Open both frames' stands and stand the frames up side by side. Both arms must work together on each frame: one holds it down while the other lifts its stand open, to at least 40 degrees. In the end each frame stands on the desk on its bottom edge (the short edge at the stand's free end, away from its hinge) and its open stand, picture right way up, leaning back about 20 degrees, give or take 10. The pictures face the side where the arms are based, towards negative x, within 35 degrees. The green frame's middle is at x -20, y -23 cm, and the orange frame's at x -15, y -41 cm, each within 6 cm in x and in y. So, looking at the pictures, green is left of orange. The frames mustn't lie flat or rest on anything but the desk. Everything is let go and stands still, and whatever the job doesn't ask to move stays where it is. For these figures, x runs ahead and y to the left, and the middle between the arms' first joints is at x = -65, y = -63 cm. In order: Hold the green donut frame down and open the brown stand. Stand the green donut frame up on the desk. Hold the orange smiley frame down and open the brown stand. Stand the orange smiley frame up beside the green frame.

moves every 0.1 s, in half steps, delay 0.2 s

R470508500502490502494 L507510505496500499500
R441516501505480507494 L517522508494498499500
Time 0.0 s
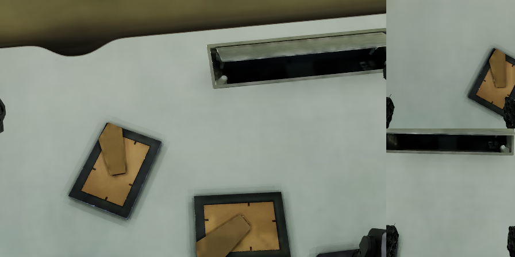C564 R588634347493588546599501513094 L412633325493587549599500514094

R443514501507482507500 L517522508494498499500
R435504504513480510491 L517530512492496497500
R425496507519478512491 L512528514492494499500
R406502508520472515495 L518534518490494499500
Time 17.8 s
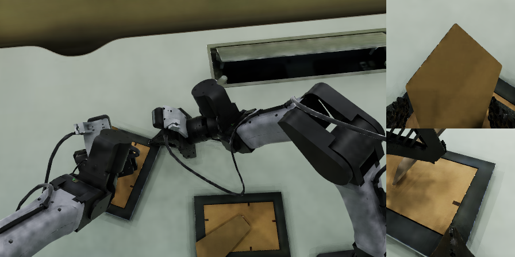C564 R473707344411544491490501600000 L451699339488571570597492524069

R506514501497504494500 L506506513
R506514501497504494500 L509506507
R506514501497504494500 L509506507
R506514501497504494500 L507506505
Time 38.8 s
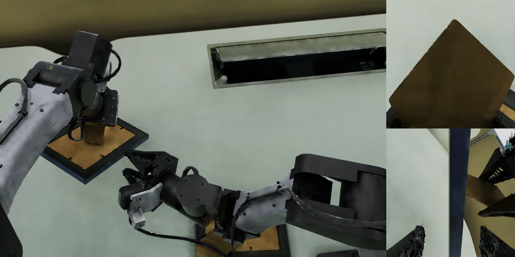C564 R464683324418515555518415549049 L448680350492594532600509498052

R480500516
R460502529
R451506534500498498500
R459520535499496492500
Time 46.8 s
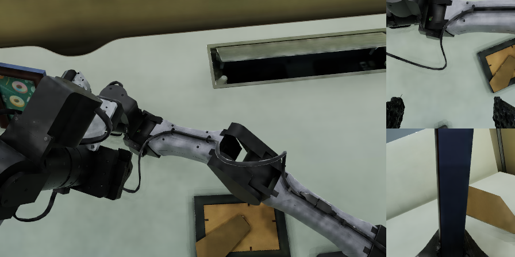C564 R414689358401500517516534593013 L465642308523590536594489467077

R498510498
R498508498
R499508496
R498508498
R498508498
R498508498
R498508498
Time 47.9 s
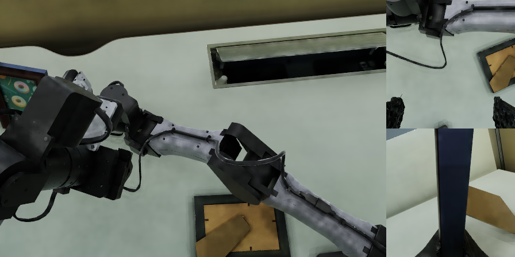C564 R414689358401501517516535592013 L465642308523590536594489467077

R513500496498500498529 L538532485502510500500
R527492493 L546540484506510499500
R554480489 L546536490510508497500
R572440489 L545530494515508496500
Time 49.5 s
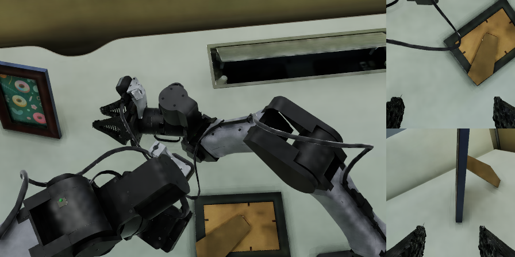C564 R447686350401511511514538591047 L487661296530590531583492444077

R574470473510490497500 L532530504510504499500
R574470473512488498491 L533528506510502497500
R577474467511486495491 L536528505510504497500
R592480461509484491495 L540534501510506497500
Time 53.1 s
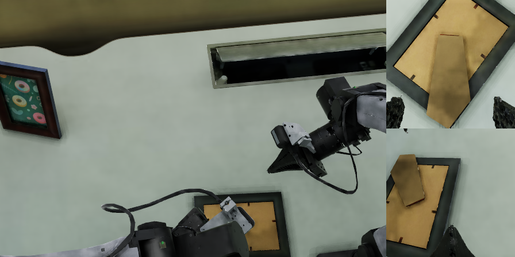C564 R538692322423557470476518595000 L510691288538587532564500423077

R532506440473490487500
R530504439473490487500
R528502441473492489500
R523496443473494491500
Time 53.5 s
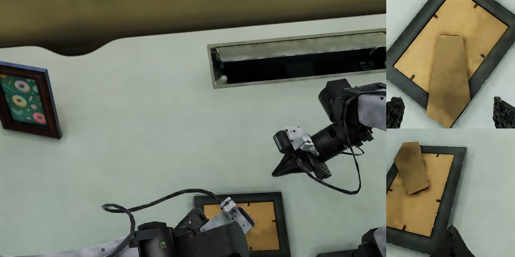C564 R541694320427560468473518595000 L510691288537587531564500423077

R519492446473496492500
R517492446473498492500
R515490447472498494500
R515490447472498494500
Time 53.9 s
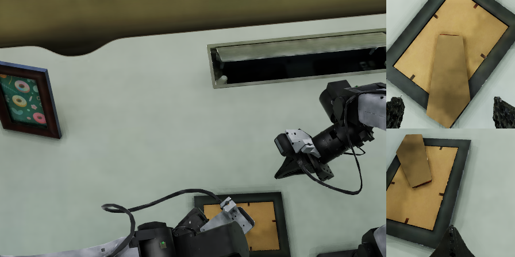C564 R542695320429562467471518594000 L510691288537587531564500423077

R513490449472498494500
R510492453474498495500
R509492459478500495500
R507494465480500495500
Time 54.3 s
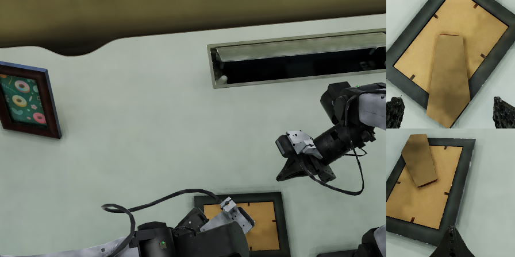C564 R543695318430561464471521593000 L510691288537587531564500423077

R506494472484500498500
R504494484490500499500
R501496492
hold
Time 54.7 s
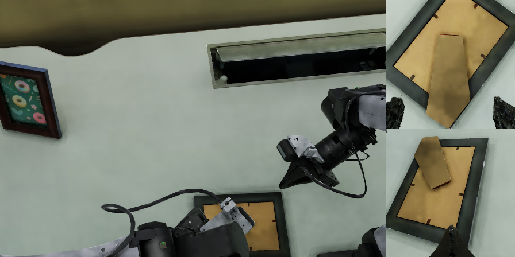C564 R544694314431560460471528591000 L510691288537587531564500423077

hold
hold
hold
R498522502 L509526505
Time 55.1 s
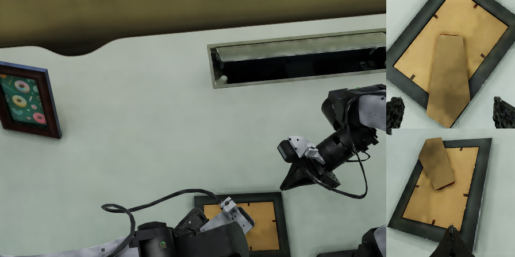C564 R544693313431559458471530591000 L510691288537587531564500423077

R498538500 L519550512
R498540504 L521550513
R494542513510500501500 L517552512
R493538521514500504500 L513546510501500494500
R494538519512500504500 L511548509501500494500
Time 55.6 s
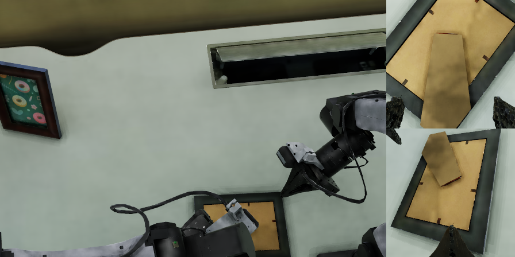C564 R544698311432558455471535589000 L513697289535588531564501423077

R492530519512500504500 L505538509
R492526519512500504500 L503528508
R492524517512500504500 L501524508503500494500
R494524517510500503500 L499524506
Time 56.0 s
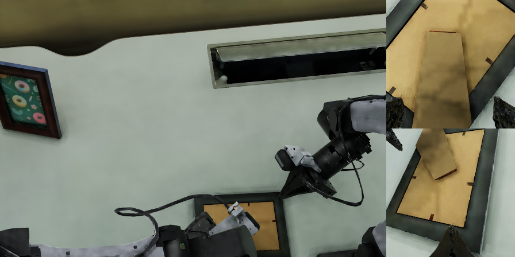C564 R545702311432558456471534589000 L514702289536588531564501423077

R494522515510500503500 L493528505
R492522517512500504500 L493526505
R492524515512500504500 L493526505
R492526515510500503500 L493530505
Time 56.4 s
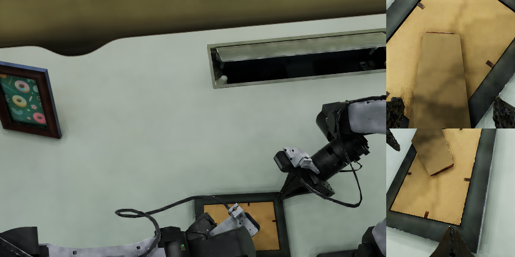C564 R545704311432558456471534590000 L515705289537587531564500423077

R492526515510500503500 L493530505
R492522517510500503500 L493526505
R492516517510500503500 L493518507
R494514517510500501500 L493512507
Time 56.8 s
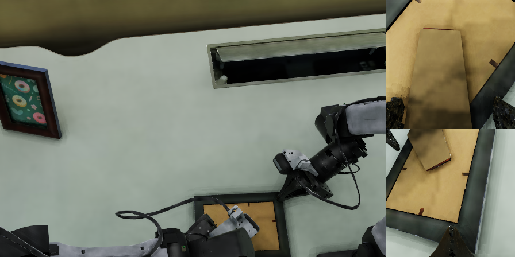C564 R544707311431558456471534590000 L515708289537587531564500423077

R494514517512500502500 L491512505
R496514518512500502500 L489514505
R496514518512500502500 L487514504
R496514518512500502500 L489512505
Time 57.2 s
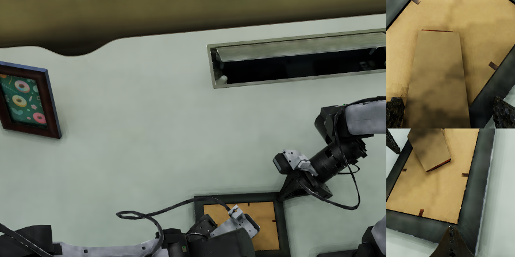C564 R544707311431557456471534590000 L516708289538587531564499423077

R496514518510500501500 L488512502
R498514516510500499500 L486512500
R500514514510498497500 L486512498495500505500
R502512512508498497500 L486512496495500505500
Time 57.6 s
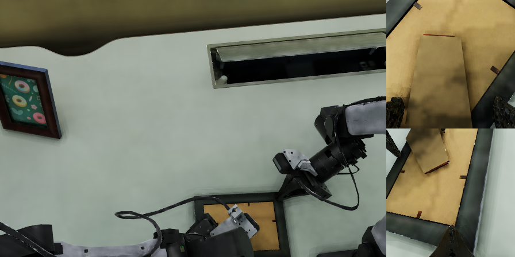C564 R544707311430556457472533590000 L516708290540585533564499423076

R502512512508498497500 L487512494495500505500
R502512512508498497500 L487512492495500505500
R503512510508498497500 L487512492495500505500
R502512512508498497500 L487512492495500505500
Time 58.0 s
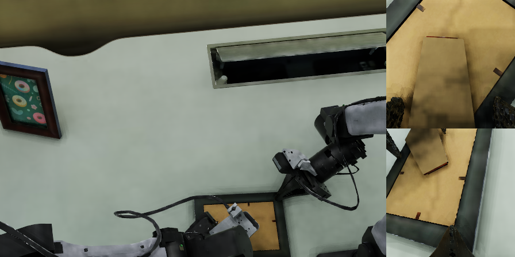C564 R543707312429556457472533590000 L516708291540585533564500423076

R503512510508498497500 L487512492495500505500
R503512510508496497500 L487512492495500505500
R503512510508496497500 L487512492495500505500
R503512510508498497500 L487512492495500505500
R503512510509498495500 L487512492495500505500
R503512510509496495500 L487512492495500505494
R503512510509496495500 L487512492495500505494
R503512510509496495500 L487512492495500505487
R503512510509496495500 L487512490495502505487
R503512510511496495500 L487512488495502507487
R503512510511496495500 L489510489495502507487
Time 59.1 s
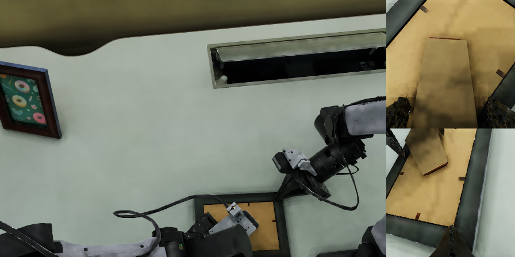C564 R543707312429556457472533590000 L516708291540585534565500424064

R503512510511496495500 L490510487495502505487
R503514510509496495500 L492510487495504505487
R503514510509496495500 L492510487495502505487
R503512510509496495500 L492510487495502505494
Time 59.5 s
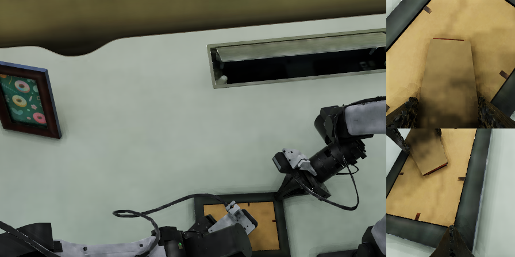C564 R543707312429556457472533590000 L515708292540585534565500424052

R503512510509496495500 L492510487495504505494
R503512510509496495500 L493502491493502511494
R503512510509496495500 L495496495488502515504
R503512510509496495500 L497486496485502520500
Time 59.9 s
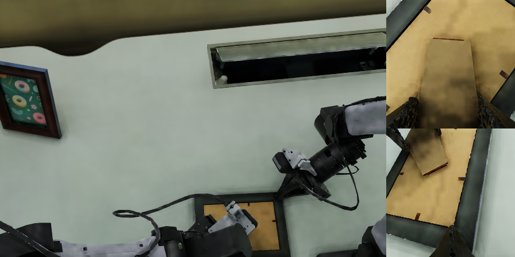C564 R543707312429556457472533590000 L515708292540585534565500424052

R503512510509496495500 L497480494483502522500
R503512510509496495500 L497480494483504522500
R503512510509496495500 L497480496483504520500
R503512510509496495500 L499478496483504520500
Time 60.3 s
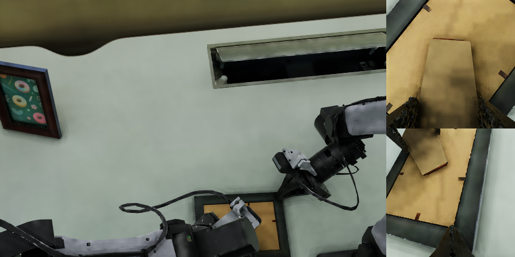C564 R543707312429556457472533590000 L516707292534589530565500424052

R503512510509496495500 L499478494483504520500
R503512510509496495500 L501478494484504518500
R505512511509496495500 L501476496486504518500
R503512510508498497500 L502476496486504518500
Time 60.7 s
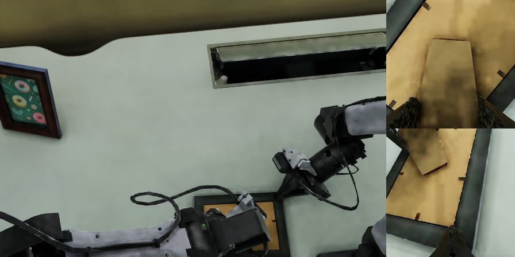C564 R543707312429556457472533590000 L516705292525594523565501424052

R503512510508498497500 L502474496484504518500
R503512510508498497500 L502474498486504518500
R503512510508496497500 L504474499486504516500
R503512510508496497500 L504474499486504516500
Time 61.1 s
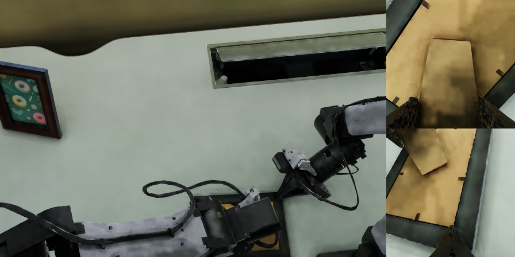C564 R543707312429556457472533590000 L516703292517597517565502424052

R503512510508498497500 L506474499486504516500
R503512510508498497500 L506474501486504514500
R503512510508498497500 L506474501488504513500
R503512510509496495500 L506476501489504511500
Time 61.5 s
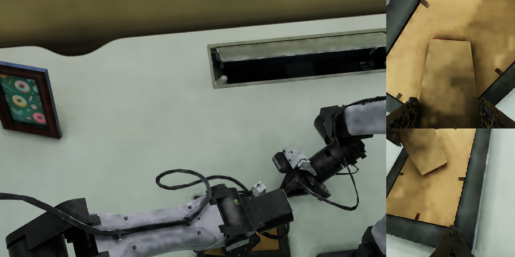C564 R543707312429556457472533590000 L517702293508599511565503424052

R503512510509496495500 L508474501491504511500
R503512510508496497500 L508474501491504509500
R503512510508498497500 L508474501491504509500
R503512510508498497500 L508474503491504509500
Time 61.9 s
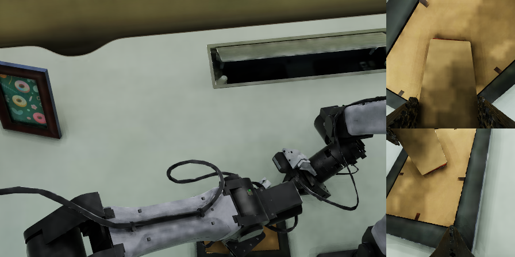C564 R543707312429556457472533590000 L517701293502600506565503424052

R503512510509498495500 L510474503491504509500
R503512510509496495500 L510474503491504509500
R503512510508496497500 L512474504491504509500
R503512510510496497500 L511474505491504509500
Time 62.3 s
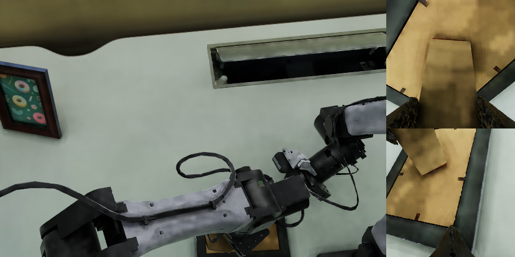C564 R543707312429556457472533590000 L518700293495600501565504424052

R503512510510496497500 L511474505491504507500
R503512510508496497500 L510476503494504503500
R503512510508496497500 L510478503
R503512510508496497500 L510478503
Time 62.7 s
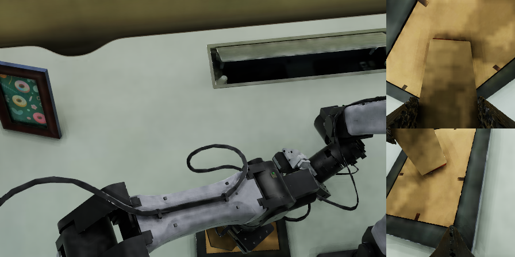C564 R543707312429556457472533590000 L518699294490599497565504424052

R503512510509496495500 L510480503
R503512510509496495500 L510480503
R505512511511496495500 L510480503
R505512511511496495500 L510480501
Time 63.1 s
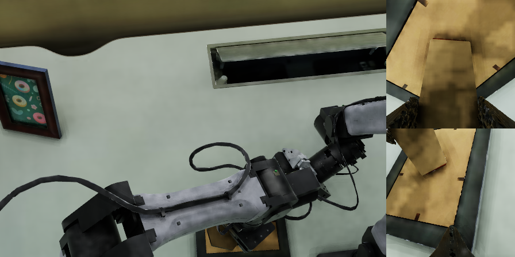C564 R543707312429555457472534590000 L518699294488599496565504424052

R505512511511496495500 L510482501
R505512511511496495500 L510484501
R505512511509496495500 L510488503
R505512511509496495500 L510490503503500494500
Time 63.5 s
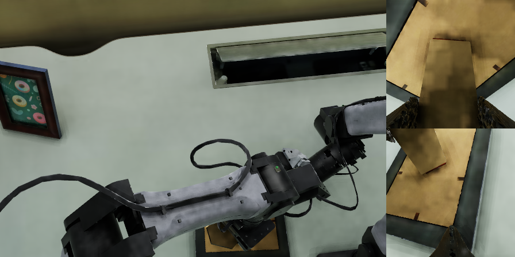C564 R543707312428555458472533590000 L518698294488599494564504423052

R505512511509496495500 L510490501503500494500
R505512509509496495500 L510490503
R505512509509496495500 L508492503
R505512511509496495500 L508492503
R505512509509496495500 L508492501
R505512511509496495500 L508492501
R505512509509496495500 L508494503
R505512509509496495500 L508494503
R505512509509496495500 L508494501
R505512511509496495500 L508494501
R505512509509496495500 L508494503
R505512509509496495500 L508494503
R505512509509496495500 L508494503
R507512509509496495500 L508496501
R507514509509496493500 L506498501
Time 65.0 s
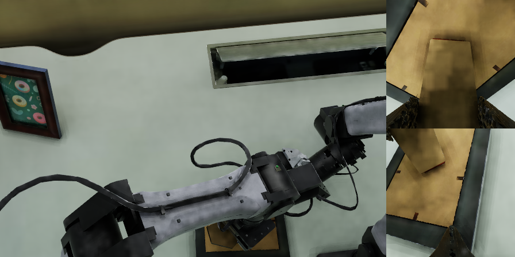C564 R543707312428555458472533590000 L518697294488599494564503423052

R507514509509496493500 L506500501
R507514509509496493500 L506500501
R507514509509496493500 L506502501
R507514509509496493500 L504502501
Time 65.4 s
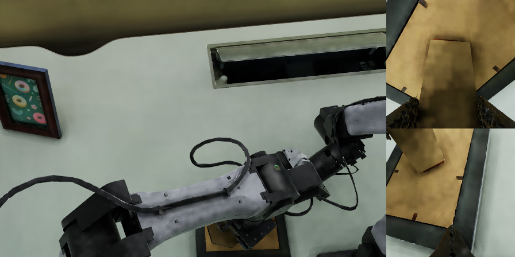C564 R543707312428555458472533590000 L518697294489599495564503423052

R507514509511496493500 L504502501
R507514509511496493500
R507514509509496493500
R507514509509496493500 L502502500500500500528
R507514509509496493500 L502502500500500500528
R507512507509496493500 L494504501499500504518
R507512505507496493500 L479516505498498512500
R507512505507496493500 L475522505498498514500
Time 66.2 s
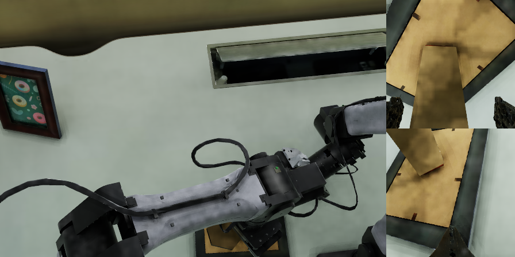C564 R543707312428555458472532591000 L522694294495600496563500423078

R507512505507496493500 L477522505498498514500
R507512505507496493500 L476526501498500514500
R507512505507496493500 L476532499498500512500
R507512505507496493500 L474538497498500512500
R507512505507496493500 L474540497498500512500
R507512505507496493500 L480536499499500510500
R507512505507496493500 L488532502501500506500
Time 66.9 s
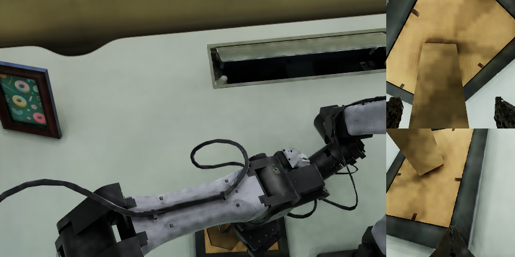C564 R543707312428555458472532591000 L520695293493600495563500423079

R507512505507496493500 L490530503
R507512505507496493500 L488528502501500506500
R507512505507496493500 L490524503
R507512505507496493500 L490524503
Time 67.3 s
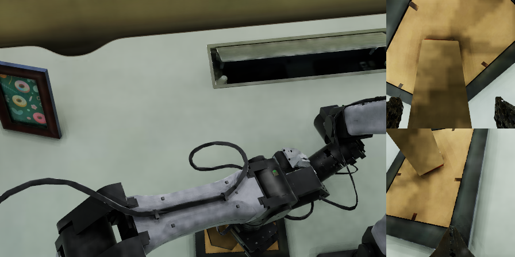C564 R543707312428555458472532591000 L520697293492600495563501423079

R507512505507496493500 L490522503501500506500
R507512505507496493500 L490524503501500506500
R507512505507496493500 L490520503
R507512505507496493500 L494516503
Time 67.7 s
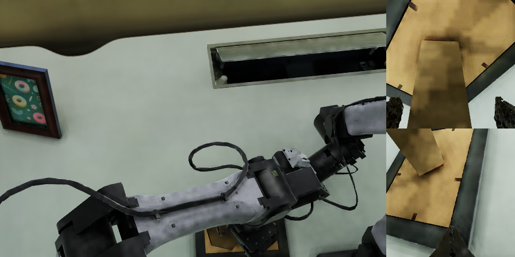C564 R543707312428555458472532591000 L519698293492600495563501423079

R507512505507496493500 L496512503
R507512505507496493500 L498508502
R507512505507496493500 L498504502
R507512505507496493500
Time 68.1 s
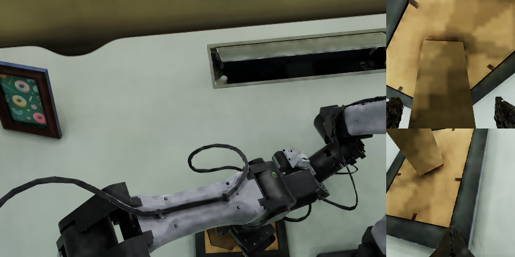C564 R543707312428555458472532591000 L519700293491599495563502422079

R507512505507496493500
R507512505507496493500
R507512505507496493500 L494502499503498494500
R507512505507496493500 L490506499507498489500
R507512505507496493500 L492502499507498489500
R507512505507496493500 L503482506513500479500
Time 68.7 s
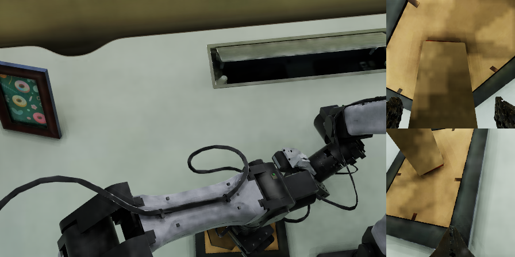C564 R543707312428555458472532591000 L517702293489599495563503422079

R507512505507496493500 L517466512518500470500
R507512505507496493500 L515462510516498472500
R507512505507496493500 L519464508513498477500
R507512505507496493500 L523466509508498481500
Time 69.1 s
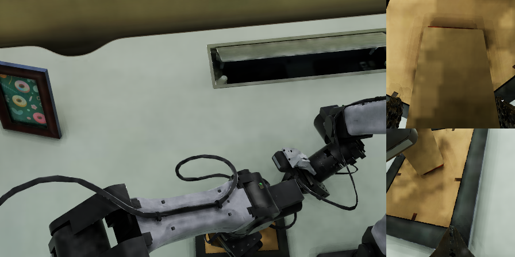C564 R543707312428555458472532591000 L513706292491600498563504422079

R507512505507496493500 L519470506506498487500
R507512505507496493500 L514470504505500489500
R507512505507496493500 L512468504505498489500
R507512505507496493500 L512470504505500489500
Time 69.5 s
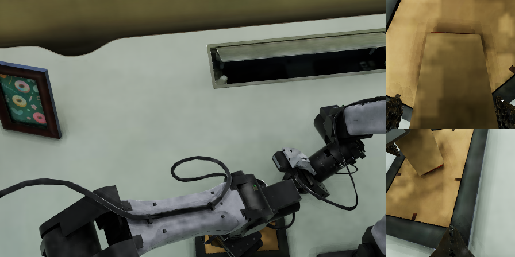C564 R543707312428555458472532591000 L514705293495600500563503422079

R507512505507496493500 L508478501503498492500
R507512505507496493500 L504492499
R507512505507496493500
R507512505507496493500 L500504500
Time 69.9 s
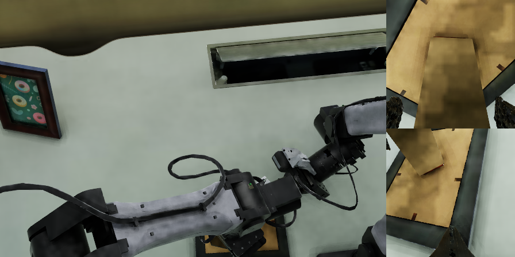C564 R543707312428555458472532591000 L516701293500600503563502423079

R507512505507496493500 L498504500
R507512505507496493500 L498504500
R507512505507496493500 L500504498
R507512505507496493500 L500504498
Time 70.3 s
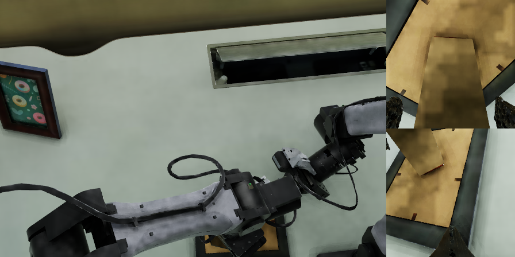C564 R543707312428555458472532591000 L516701293500600503564502423079

R507512505507496493500 L500504500
R507512505507496493500 L498504500
R507512505507496493500 L500504500
R507512505507496493500 L500504498
R507512505507496493500 L500504500500502502494
R507512505507496493500 L500504500500502502494
R507512505507496493500 L500504500500502502487
R507512505507496493500 L498504500500500502487
R507512505507496493500 L500504500500502502487
R507512505507496493500 L500502500500500500487
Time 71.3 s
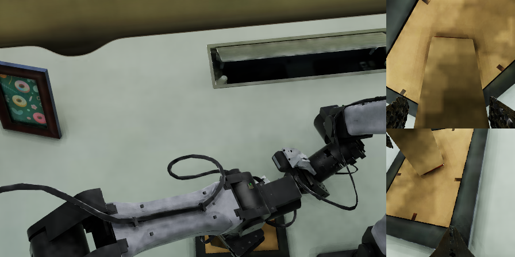C564 R543707312428555458472532591000 L516701293500600502564502423063

R507512505507496493500 L500500500500500500487
R507512505507496493500 L500500500500500500487
R507512505507496493500 L500500500500500500494
R507512505507496493500 L500500500500500500494
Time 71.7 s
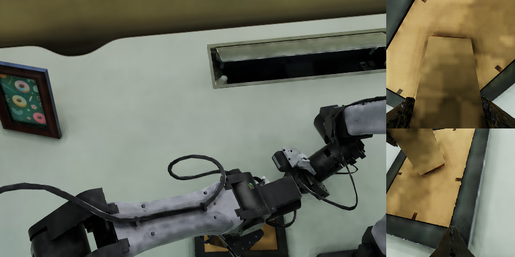C564 R543707312428555459472532591000 L516702293500600502564502423056

R507512505507496493500 L502496500498500504494
R507512505507496493500 L504494501495500507504
R507512505507496493500 L506492501491500511500
R507512505507496493500 L506492503490500513500
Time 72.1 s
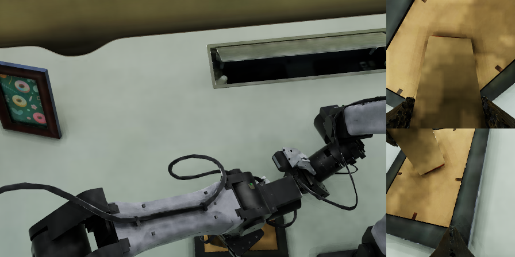C564 R543707312428555459472532591000 L516701293499600502564502423056

R507512505507496493500 L506492503490502513500
R507512505507496493500 L506490503491502511500
R507512505507496493500 L506494503493502507500
R507512505507496493500 L504496502
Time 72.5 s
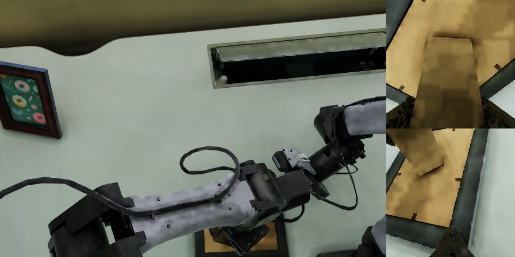C564 R543707312428555459472532591000 L517700294492600496564503424056

R507512505507496493500 L504496502
R507512505507496493500 L504498501
R507512505507496493500 L504498501
R507512505507496493500 L504498501
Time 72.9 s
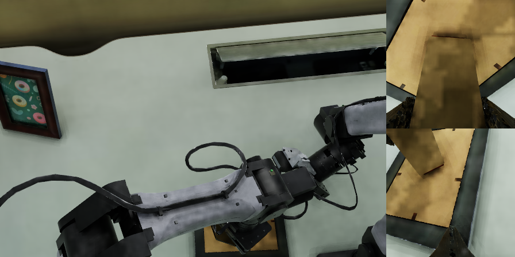C564 R543707312428555459472532591000 L517700294489599494564503424056

R507512505507496493500 L504498501
R507512505507496493500
R507512505507496493500
R507512505507496493500
R508512503507496493500
